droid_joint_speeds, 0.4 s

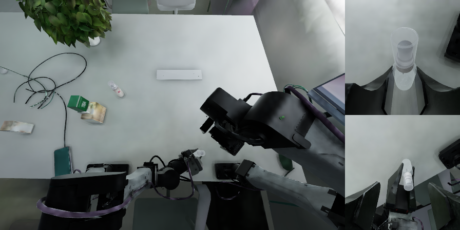R joints 46 77 75 -89 11 88, 139 -159 188, 13 -13 -98, -67 -74 1, 77. L joints -89 113 31 71 -26 -3, 83 -123 59, 46 -87 -16, -89 -46 -2, 31. Camera 90 -1 611, 31 0 -95, -1 -100 0

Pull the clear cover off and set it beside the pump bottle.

[0.41, 0.04, -0.19, 0.17, -0.01, 0.40, 0.30, 0.00, 0.13, 0.02, 0.03, 0.00, -0.03, 1.00]
